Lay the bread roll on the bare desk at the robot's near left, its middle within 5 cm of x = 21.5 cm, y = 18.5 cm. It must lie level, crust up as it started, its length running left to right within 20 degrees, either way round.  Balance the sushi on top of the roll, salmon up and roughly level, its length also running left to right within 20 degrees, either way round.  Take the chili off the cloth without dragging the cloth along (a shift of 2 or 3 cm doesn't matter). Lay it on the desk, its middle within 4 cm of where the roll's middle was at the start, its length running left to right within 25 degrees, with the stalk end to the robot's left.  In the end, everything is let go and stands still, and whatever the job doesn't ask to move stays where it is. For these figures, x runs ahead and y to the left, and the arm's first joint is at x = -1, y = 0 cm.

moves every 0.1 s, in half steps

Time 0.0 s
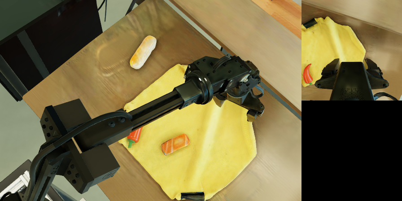C568 R536670316524597499417521552056

R484506516
R463512535499498504500
R454516548500496506500
R441520560498492507500
R437520561497492509500
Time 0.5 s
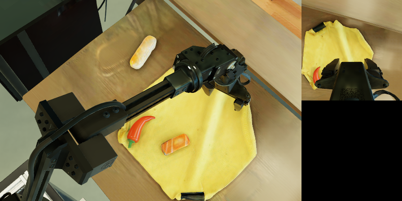C568 R530672324522598499418519555056

R436522562499492509500
R437524561498492507500
R436524562499492509500
R450518543498492507500
R450516541498494507500
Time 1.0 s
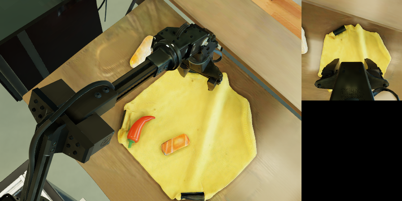C568 R520677335518598499416515552056

R444518549498496507500
R436522558497494509500
R451514545498492507500
R450514543499492504500
R444516549498496507500
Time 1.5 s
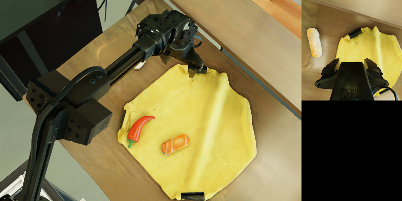C568 R511681345514599498416512553056

R438520557499496509500
R450514541498494507500
R449518539498492507500
R445522546498496507500
R442522548496496508500
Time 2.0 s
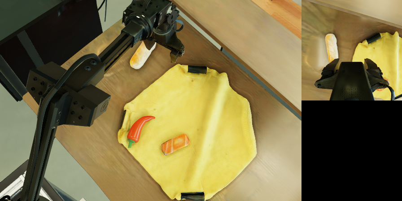C568 R502685356509600499416508553056

R447518538496492508500
R458522528497492505500
R467524521499496504500
R470524518
R474520517
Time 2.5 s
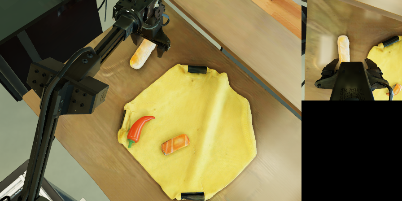C568 R495691362505600497415506552056

R476514516499496504500
R477512513
R480510510
R480510508
R480510510
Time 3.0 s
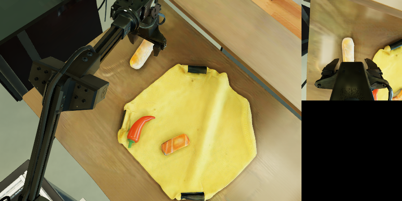C568 R493694365504600497414505551056

R480508510
R483504507
R485502505
R486500502
R488498502
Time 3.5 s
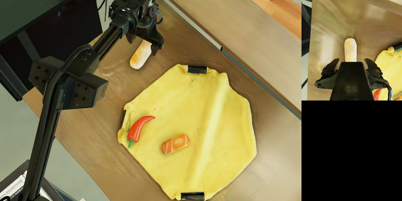C568 R491695366504600497414505551056

R490498503
R492498502
R492498500
R494498500
R494498500
R492498502
R492498502
R494498500
R494498500
R492498502
R494498502
R494498500
R496516495
R498534492
R498538492
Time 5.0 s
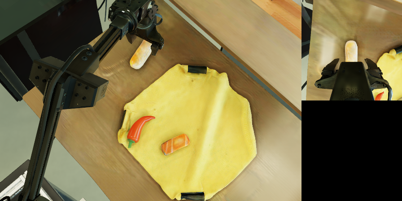C568 R492697367505600500414505551056

R497540490
R494530495
R494522495
R495516497
R495514497
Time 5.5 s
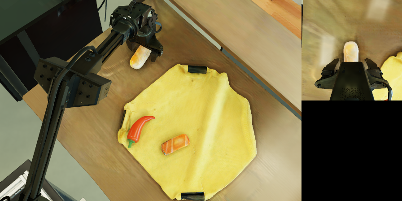C568 R491704366505600498414505551056

R495506497499498503460
R495502497499498503460
R496500499499498503460
R495500497499498503472
R495500497498498501473
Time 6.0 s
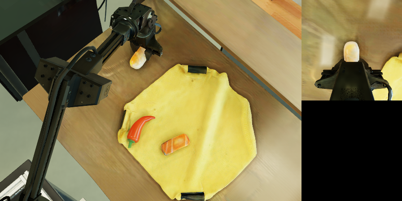C568 R491705366504600498414504551027

R495500497498498501473
R495500497498498501473
R494482495498492501490
R494462494498488501490
R478456484500474500490
R464460473500462500490
R456466466500460500490
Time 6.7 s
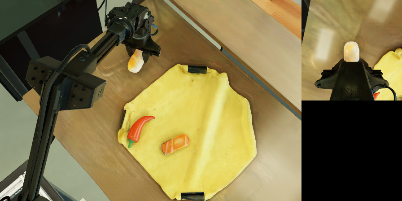C568 R488700360503600496406504534027

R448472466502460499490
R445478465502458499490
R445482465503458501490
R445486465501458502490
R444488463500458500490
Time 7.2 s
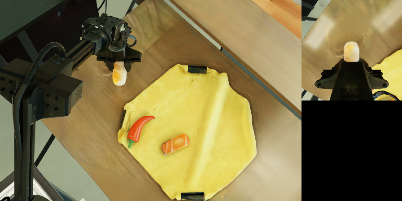C568 R477697351504600498400504499027

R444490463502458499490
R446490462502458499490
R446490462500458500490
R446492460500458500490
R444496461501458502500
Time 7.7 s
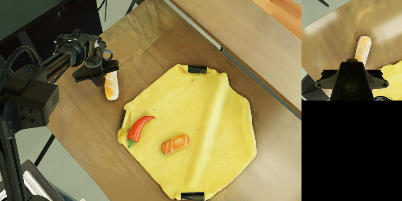C568 R466697341504600500407504464000

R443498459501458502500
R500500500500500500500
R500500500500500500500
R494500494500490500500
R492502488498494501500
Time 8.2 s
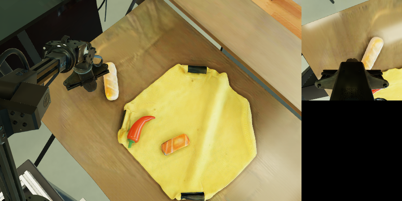C568 R462697338504600501411504455000

R497498497
R499498496
R503480497498508501540
R507460502500518500540
R523462514502524499540
R534474521502524499525
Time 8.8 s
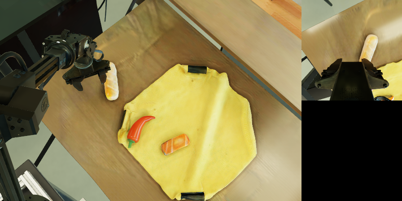C568 R464692340504600500406504466048

R539484517500522500512
R528492508498514501500
R520506504498510501500
R514512504498510501500
R513512502498510501500
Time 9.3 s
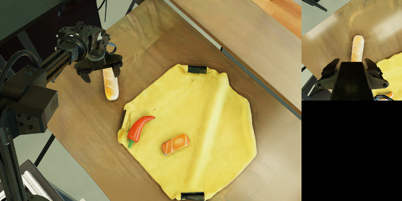C568 R469691343504600500403504477055

R513510502498508501500
R513508502500508500500
R511510503498508501500
R512508505500508500500
R509508501500506500500
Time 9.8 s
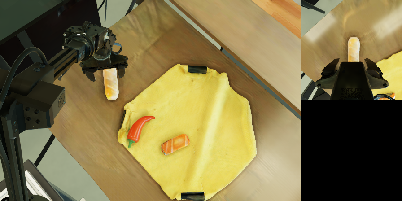C568 R471694345504600500401504484055

R506504498
hold
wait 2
R501518496
R498536494
R497542490
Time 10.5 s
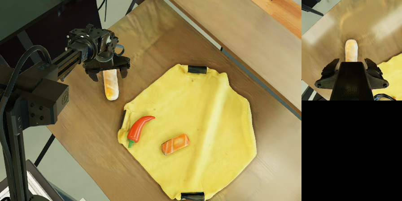C568 R472697346505600502401505485055

R497540490
R498530492
R498522492
R498516494
R498514494
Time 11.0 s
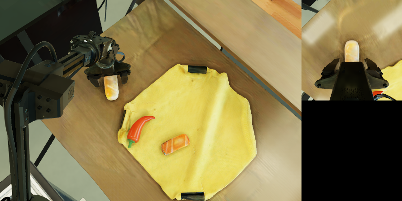C568 R472703345505600501401505485055

R499508496498500501460
R499504496498500501460
R498502494498500501460
R499502496498500501472
R499502496498498501473
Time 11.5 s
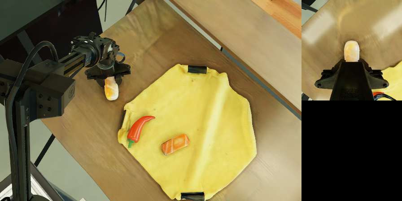C568 R472704345504600501401505485027

R499502496498500501473
R499502496498500501473
R499484496498496501490
R498466494498492501490
R484456488498480501490
R470452484502468499490
R455466476500462500490
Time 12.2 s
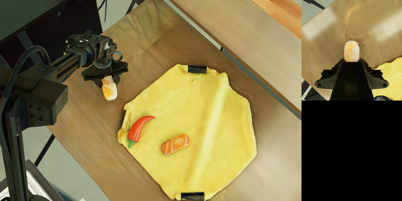C568 R471698342504600501404504472027

R445478471500460500490
R439490467500460500490
R442494468500460500490
R461494483500474500490
R468504485500478500490
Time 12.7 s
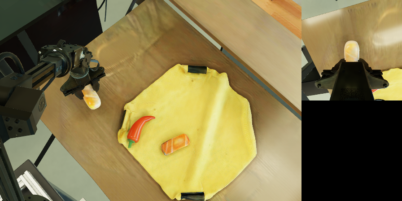C568 R461696335504600501415504447027

R469514480502474499490
R468516477500474500490
R477518486500482500490
R486518496500488500490
R490518495498490501490
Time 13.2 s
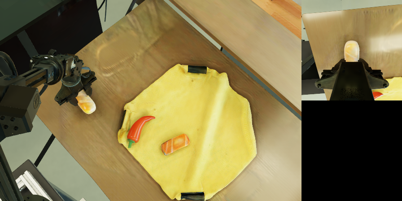C568 R457700333505600504424506436027

R491518492496492501490
R494516494498492501490
R492516494498492501490
R492516494498492501490
R492514494498494501490
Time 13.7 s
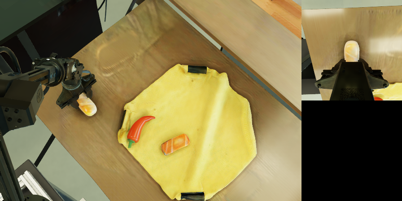C568 R457703333505600503426506432027

R494508494
R494502494
R492502496
R494502495
R494502495
R492502496
R494502495
R494502495
R492502496
R494500495
R494500495
R492502496
R494502495
R494502495498496501516
R492502496498496501516
R494502495498496501513
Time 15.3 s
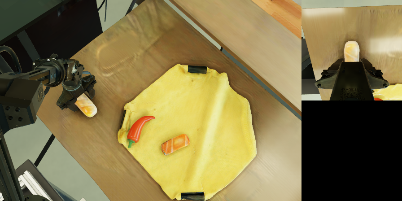C568 R457704333505600503427506432040

R494502495
R494500495
R494500495
R494502495
R494478495499498503514
R494452495499498503514
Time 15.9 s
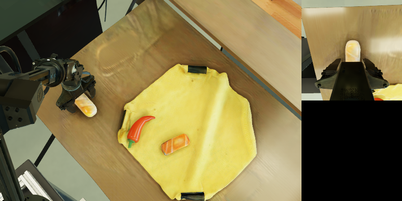C568 R457702332504600502427504432051

R501440496500512500507
R505438496502526499500
R520448490502532499500
R531460486502536499500
R544470480500540500500
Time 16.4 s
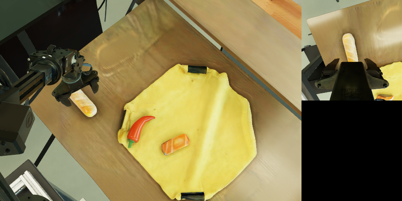C568 R459690330504600502412504452055

R549480474500540500500
R552486473500542500500
R552490471498542501500
R552494471498542501500
R551496469498542501500
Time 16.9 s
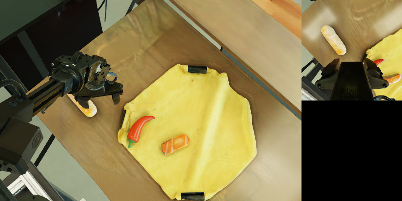C568 R471688326504600501401504487055

R551498469498542501500
R551498469498540501500
R551498469498540501500
R551498469498542501500
R551500469498542501500
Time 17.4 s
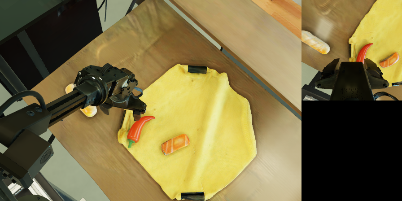C568 R482688320503600500403503523055

R551500469498542501500
R552498473498540501500
R552500471496540501500
R551502469496542501500
R549504470498542501500
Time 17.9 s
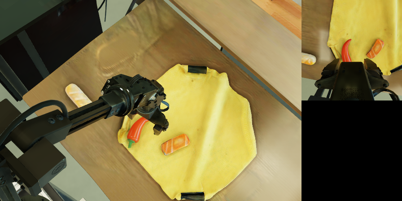C568 R494687315503600498418504557055

R549504470498540501500
R550504472499540503500
R529504480499524503500
R526506482498520501500
R526506482498524501500
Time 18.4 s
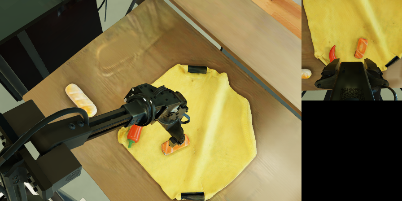C568 R503688311502600498436503577055

R528506483499524503500
R517504488499514503500
R510510491499512503500
R508512491498512501500
R508514493498512501500
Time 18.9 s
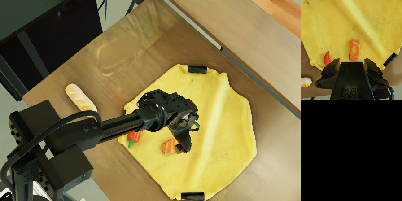C568 R507690309501600497446503584055

R509512495500510500500
R509512495500508500500
R509512495498510501500
R507510496498508501500
R503506497
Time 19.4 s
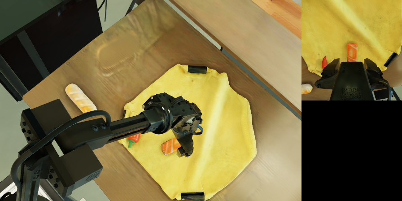C568 R509693309500600496454503589055

hold
hold
hold
R495518497
R489536497
R489540497
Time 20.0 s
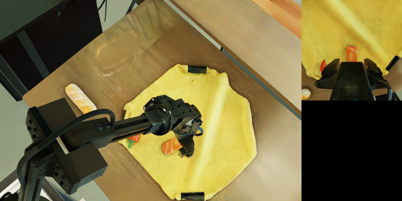C568 R509697309502600498455503589055

R491536497
R493528498
R493522498
R493516498
R494512500
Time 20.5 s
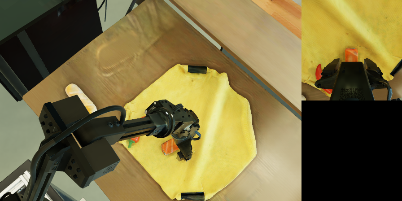C568 R509702309502600497455503589055

R494508500501500502460
R494504500501500502460
R494502500498498501460
R494502500498498501474
R494502500501498502474
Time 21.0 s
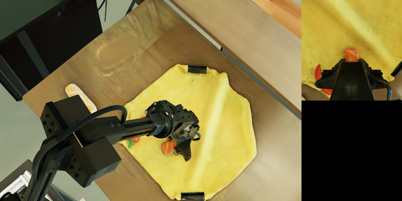C568 R509703309502600497455503589027

R496502499501498502474
R494482500498494501490
R492464500498488501490
R482460510501474502490
R475456520502464499490
R465464528500460500490
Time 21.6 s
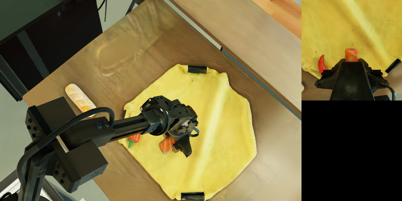C568 R507696309502600497441504581027

R457472536500456500490
R451478538500456500490
R449482537500456500490
R449486537499456503490
R449488537499456503490
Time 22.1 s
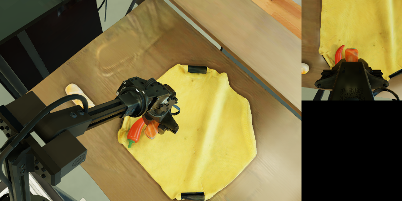C568 R497692317503600498417504555027

R446490536500456500490
R446492534500456500490
R446492534499456503490
R446494534500456500490
R445496532500456500490
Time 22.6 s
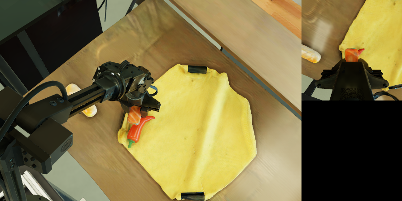C568 R487691324504600498403504522027

R443496532500456500490
R442498531498456501490
R442496529498456501490
R442496529501456502490
R441498525501456502490
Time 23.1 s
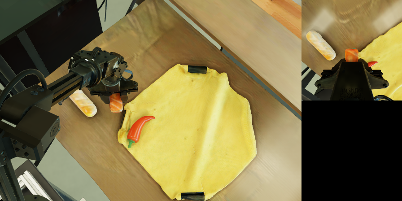C568 R477691329504600499401504490027

R439498521500456500490
R439498521500456500490
R438498515498456501490
R437498511498456501490
R442502501501458502490
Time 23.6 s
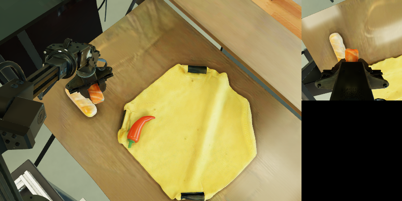C568 R464691334504600501412504453027

R448504493501464502490
R458504492500472500490
R471508494500480500490
R482514495500486500490
R487516493500488500490
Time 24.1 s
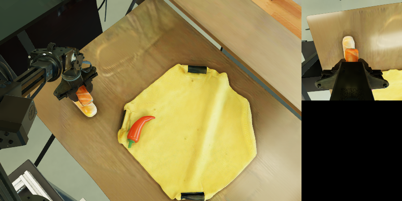C568 R458693333505600503421505439027

R490514495498490501490
R489514493498490501490
R489516493498490501490
R489516493498492501490
R490510495499494503490
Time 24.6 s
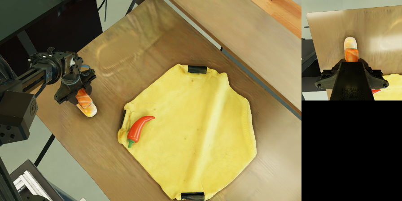C568 R457696332504600503425505435027

R492504496
R495502497
R495502497
R494502495
R495500497
R495500497
R495500497
R495500497
R495500497
R495500497
R495500497
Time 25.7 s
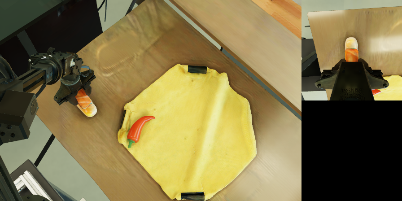C568 R457696332504600503425505434027

R495502497
R495500497
hold
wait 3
R500504500
R500508500
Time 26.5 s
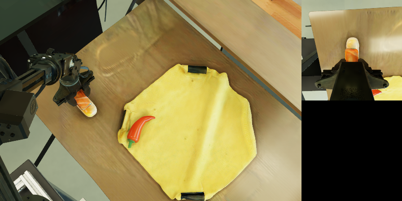C568 R457697332504600503426504433027

R500508500
R500510500
R500506500499500498516
R500502500499500498516
R500502500500500500513
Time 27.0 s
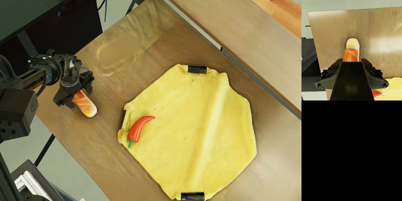C568 R456698332504600503426504433041

hold
hold
hold
hold
R502480499500500500514
R500458500500500500514
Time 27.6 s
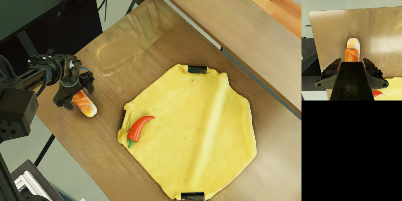C568 R456697331503600501426503433051

R508446498500512500507
R516442497504524499500
R530458489504534499500
R540470481502538499500
R549480476500540500500
